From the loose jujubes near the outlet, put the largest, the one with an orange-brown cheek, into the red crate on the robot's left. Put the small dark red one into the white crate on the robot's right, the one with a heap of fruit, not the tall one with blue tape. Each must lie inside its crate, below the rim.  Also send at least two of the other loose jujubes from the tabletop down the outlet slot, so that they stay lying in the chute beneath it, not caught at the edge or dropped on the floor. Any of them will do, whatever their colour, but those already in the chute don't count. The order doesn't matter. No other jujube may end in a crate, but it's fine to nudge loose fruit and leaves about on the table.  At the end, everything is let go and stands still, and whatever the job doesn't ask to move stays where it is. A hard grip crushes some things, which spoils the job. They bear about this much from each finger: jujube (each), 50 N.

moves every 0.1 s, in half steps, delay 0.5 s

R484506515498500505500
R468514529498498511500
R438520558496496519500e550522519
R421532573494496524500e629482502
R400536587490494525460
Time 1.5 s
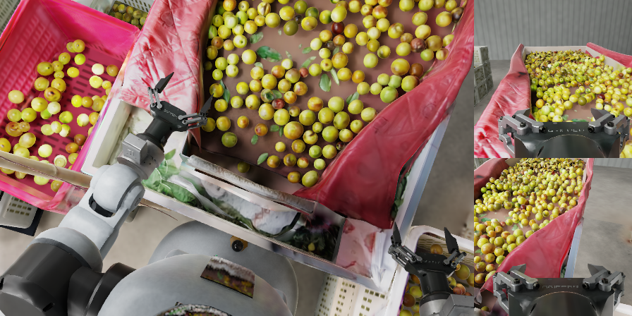C580 R599743260509557582599498490102e542706125 L479742339548524584587499451102e396719197

R394550581483494523460
R390550582482496520460
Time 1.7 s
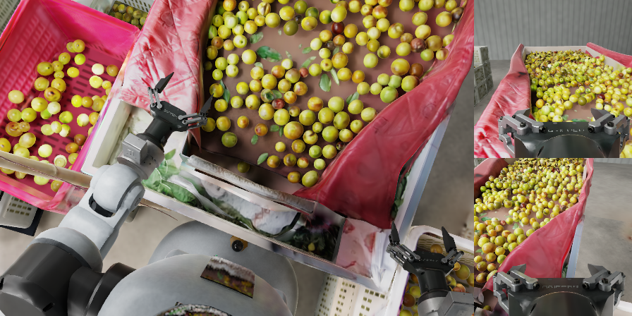C580 R596745262507558581599502490102e544708126 L479742339548524584587499451102e396719197

R395550583480498516460
R393544585479500512463e616550659
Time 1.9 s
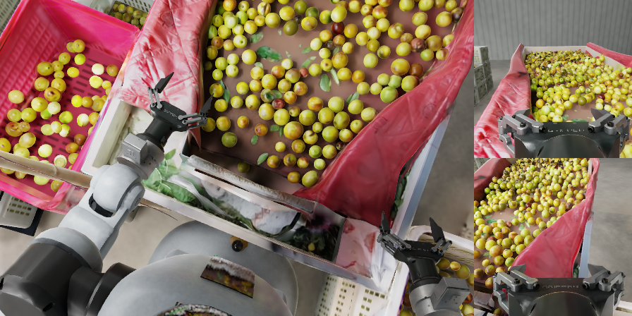C580 R589747270502559581599512489102e556707127 L479742339548524584587499451102e396719197

R396540587476502509476e577566680
R394534587472502506491
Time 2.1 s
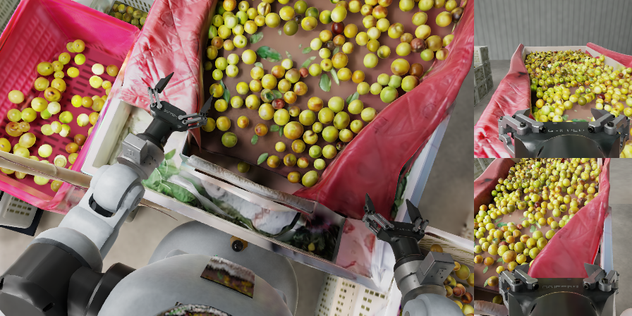C580 R579752279496564577597520489072e574705132 L479742339548524584587499451102e396719197

R392528594472502504500
R389522596469504503500e451576722
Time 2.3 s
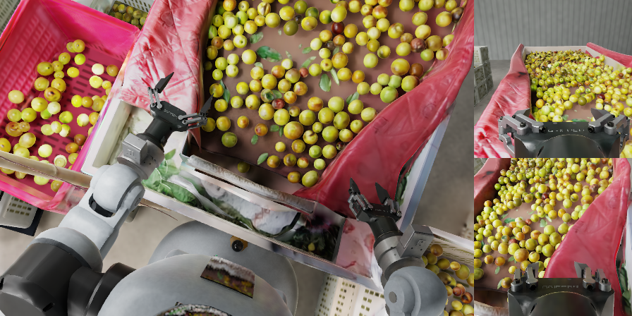C580 R568758287492569572595526486048e588708144 L479742339548524584587499451102e396719197

R390520593464506501500
R387518592460506500500
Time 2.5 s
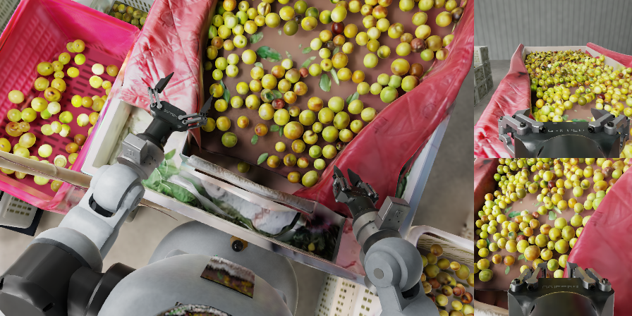C580 R558763294490575565594528481025e596715162 L479742339548524584587499451102e396719197

R389518591457506499500e522386772
R419520584458504490500e513354748
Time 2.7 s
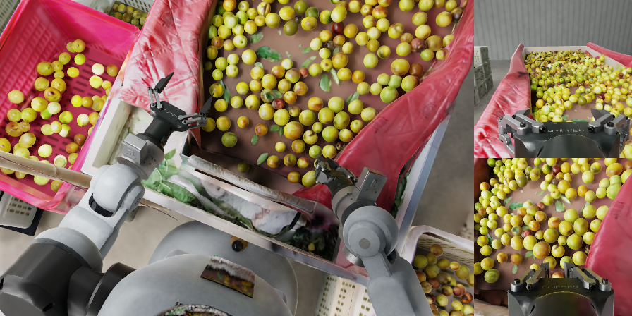C580 R547766303490582556593528476024e595724182 L479742339548524584587499451102e396719197

R441524580461504487500
R456538559471504492500
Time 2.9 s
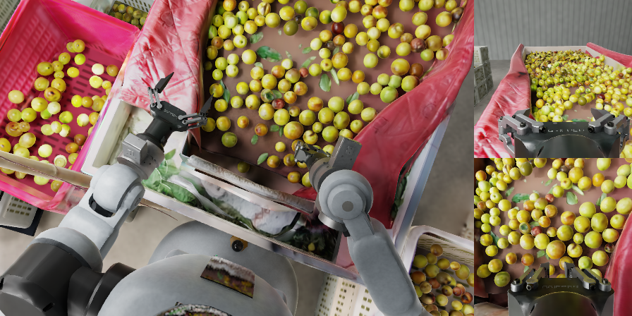C580 R536769311491589544592524470024e590728205 L479742339548524584587499451102e396719197

R469548542480504493500e441456576
R487550516488502496500e475466542
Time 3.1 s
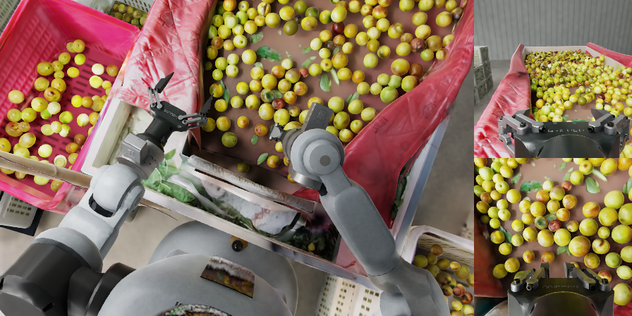C580 R521771318487595528591523465024e588722230 L479742339548524584587499451102e396719197

R502538512
R508522503
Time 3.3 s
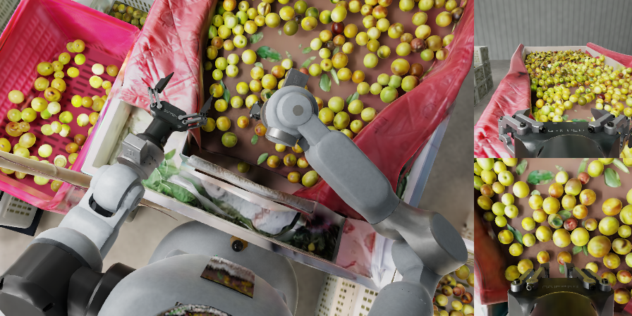C580 R514773326491599514591514462024e585711250 L479742339548524584587499451102e396719197

R502508499e501492504
Re504492505
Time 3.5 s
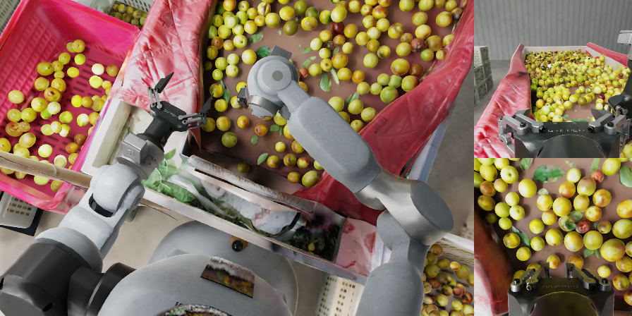C580 R509778330492600506591510460024e580706259 L479742339548524584587499451102e396719197

hold
hold
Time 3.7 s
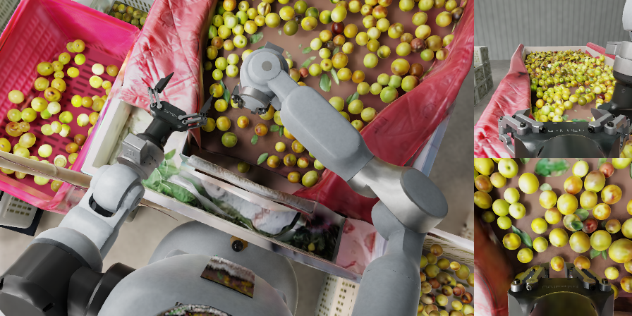C580 R509781331494600506591508459024e578704261 L479742339548524584587499451102e396719197

hold
R500516504500510500500
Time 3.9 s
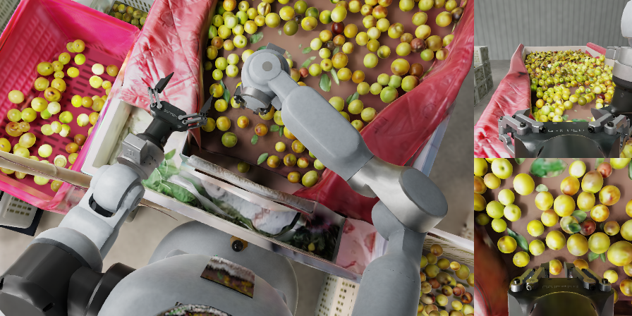C580 R509783331494600505591508459024e578703262 L479742339548524584587499451102e396719197

R499530509498520501500
R495542504498514501500e493492509
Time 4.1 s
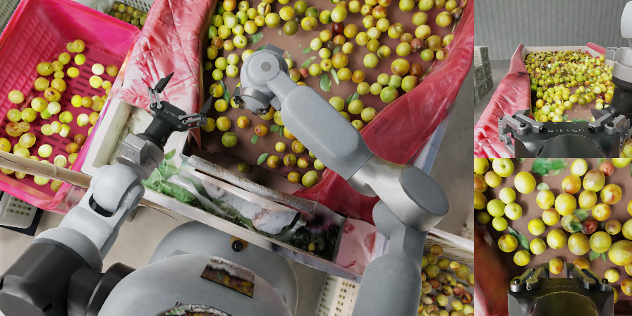C580 R509782331494600505591508460024e578703262 L479742339548524584587499451102e396719197

R494546502e496486512
R503540503
R503536501
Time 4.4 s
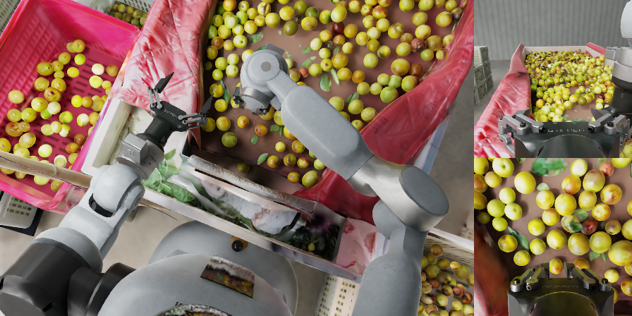C580 R510783332494600506590508457024e578703262 L479742339548524584587499451102e396719197

R490524485
R480514469
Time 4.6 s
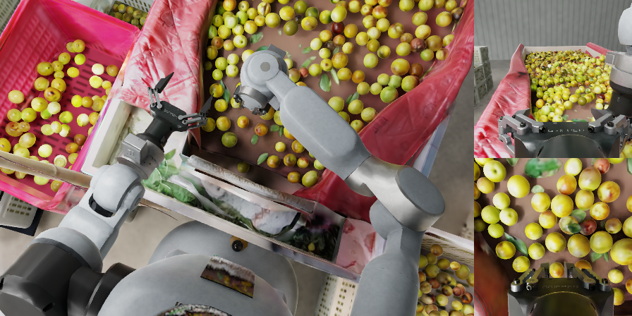C580 R508787332493600505587509451024e577703263 L479742339548524584587499451102e396719197

R472506461e506496500
R474504459e509492501
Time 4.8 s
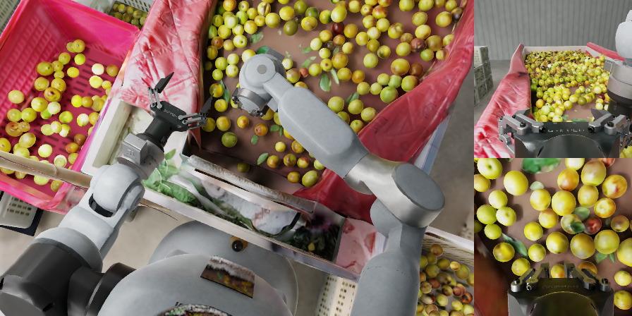C580 R509791333494600506587508451024e576703263 L479742339548524584587499451102e396719197

R477502462
R475502462
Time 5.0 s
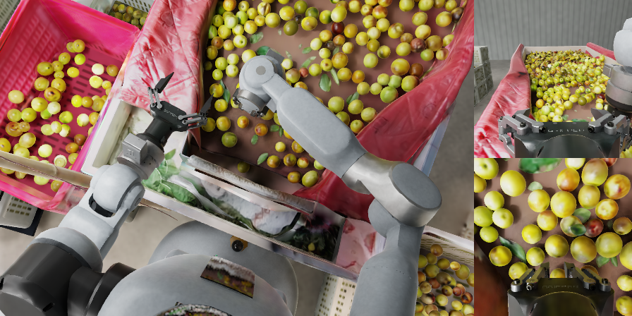C580 R509794332494600506587508451024e576703263 L479742339548524584587499451102e396719197

R474506461
R474506459
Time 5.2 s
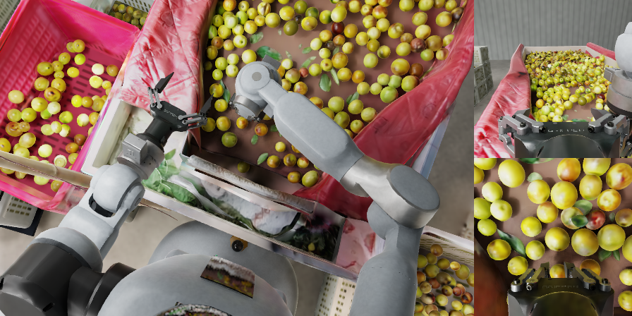C580 R505795328494600505587508451024e576704263 L479742339548524584587499451102e396719197

R473506457
R474506459e503498501
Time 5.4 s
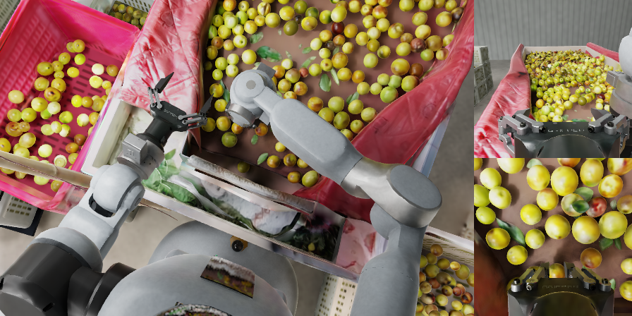C580 R503795325494600506587508451024e577703262 L479742339548524584587499451102e396719197

R473506457e501496504
R477504462
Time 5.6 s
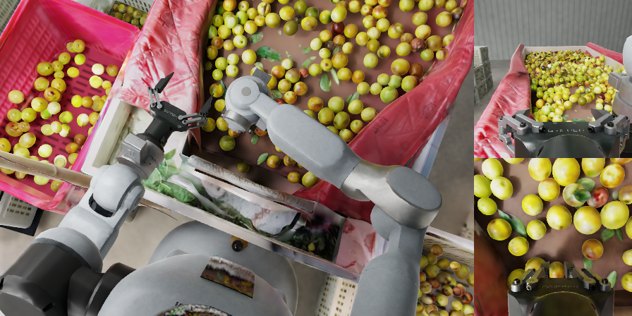C580 R501795322494600506587508451024e577704262 L479742339548524584587499451102e396719197

R476502464
R476504464
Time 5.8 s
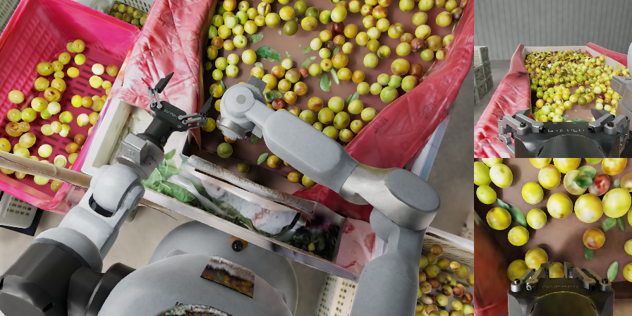C580 R498795318494600506587508451024e577705261 L479742339548524584587499451102e396719197

R484502476
R492502490
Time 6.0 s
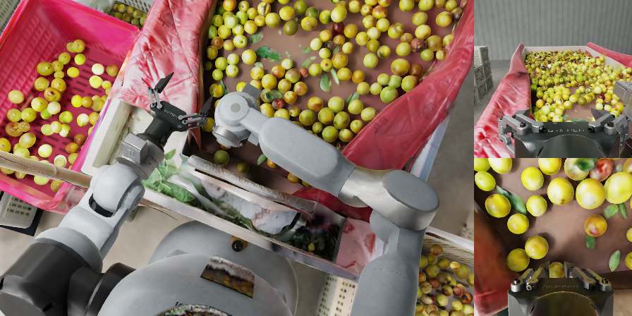C580 R496796313494600505587508451024e577705261 L479742339548524584587499451102e396719197

R499502498
hold
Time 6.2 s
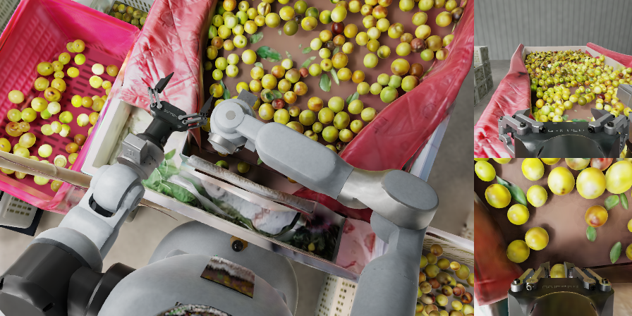C580 R494796310494600506587508451024e576706261 L479742339548524584587499451102e396719197

hold
hold
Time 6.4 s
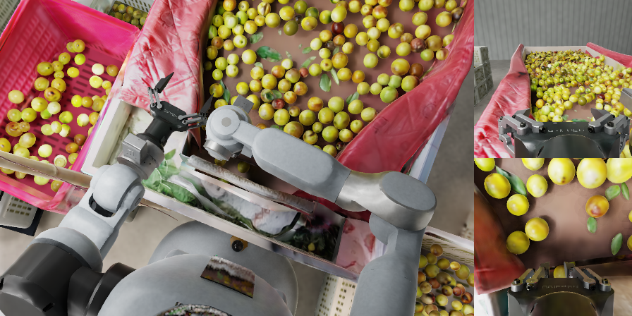C580 R492797308494600506587508451024e576706261 L479742339548524584587499451102e396719197

hold
hold
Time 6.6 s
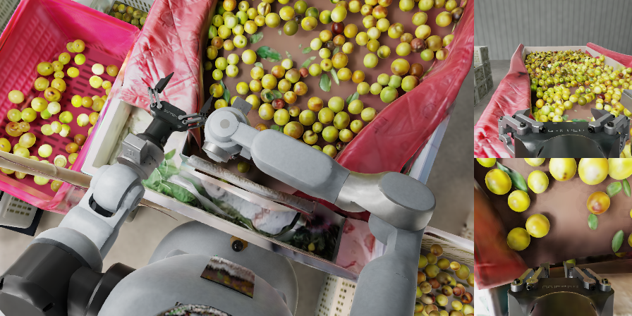C580 R492797308494600506587508451024e576706261 L479742339548524584587499451102e396719197

hold
R512476498
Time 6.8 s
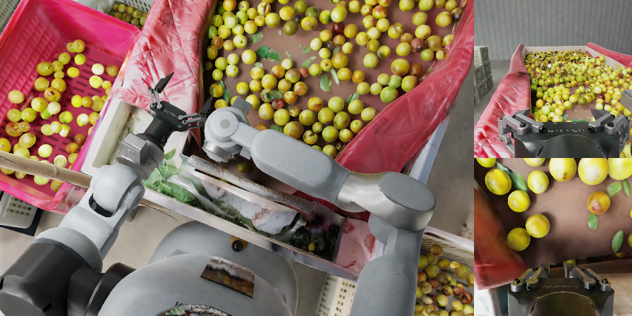C580 R492797308494600506587508451024e576706261 L479742339548524584587499451102e396719197

R525452497
R538428505
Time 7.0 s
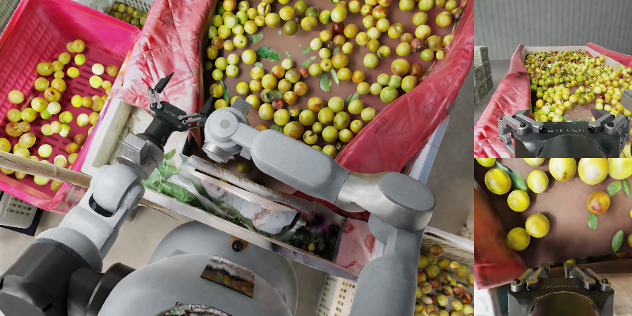C580 R492797308494600506587508451024e576706261 L479742339548524584587499451102e396719197

R546418508503500503500
R569424536509502507513e574448487
R589434560512504510513e584446473
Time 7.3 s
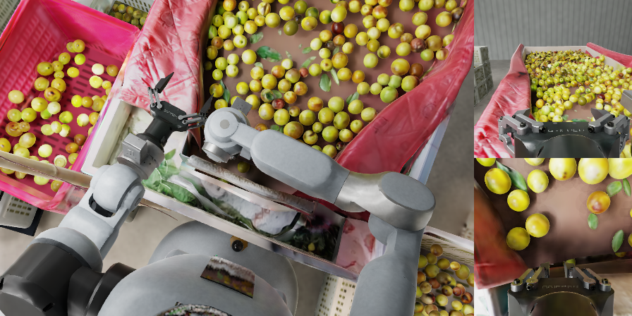C580 R492796306494600505587507452024e577706260 L479742339548524584587499451102e396719197

R609452585514504508509
R608466594512502508500
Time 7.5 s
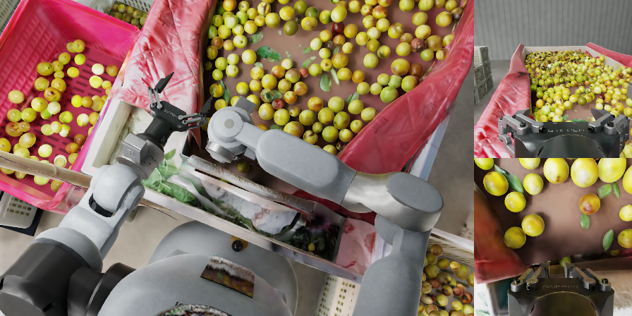C580 R496790306495600505587507451024e581703260 L479742339548524584587499451102e396719197

R604484593508504505500
R599494591508504503500
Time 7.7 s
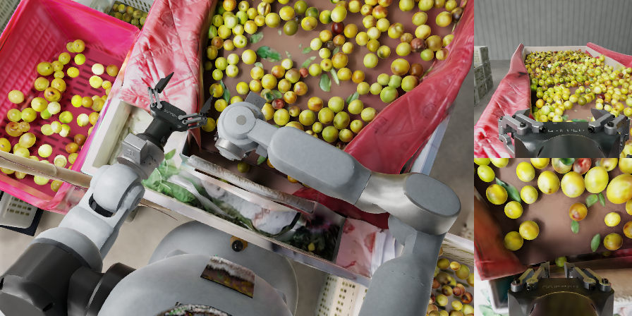C580 R501782308492599507587511452028e588699258 L479742339548524584587499451102e396719197

R572512571506504504500e506510487
R555524556505504502500e496522489
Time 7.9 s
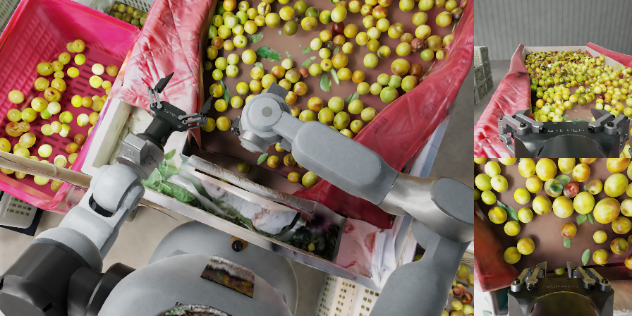C580 R512777316489599511586515452036e595694256 L479742339548524584587499451102e396719197

R521534528
R501534515
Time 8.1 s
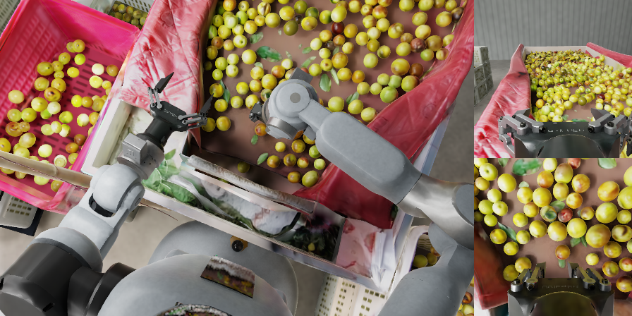C580 R523775325486598514586519452036e600692253 L479742339548524584587499451102e396719197

R493518505
R498506501
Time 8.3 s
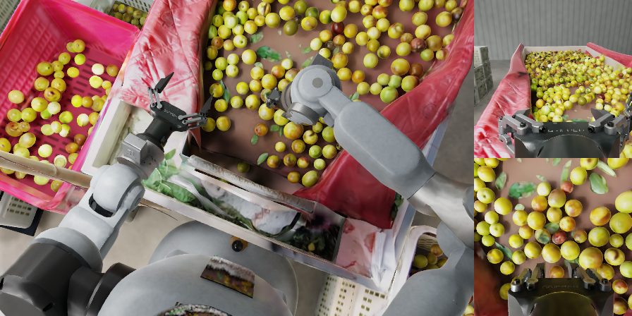C580 R531776334486597517585521452036e601692252 L479742339548524584587499451102e396719197

hold
hold
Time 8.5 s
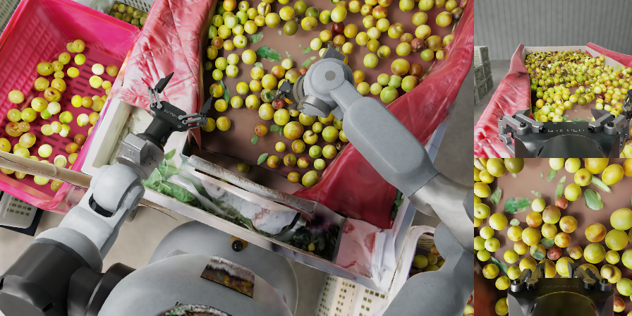C580 R534780337485597518585522451036e600693252 L479742339548524584587499451102e396719197

hold
hold
